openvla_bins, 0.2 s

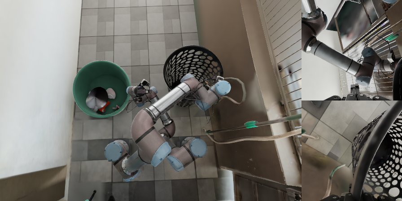R 423 -52 1179, 14 5 99, -61 -78 13, 8. L -7 -64 1193, 55 7 -83, 83 -8 55, 0. Camera 1731, 0 -25 -97

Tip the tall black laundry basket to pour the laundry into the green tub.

128 132 141 129 127 129 0 128 128 128 128 128 128 1
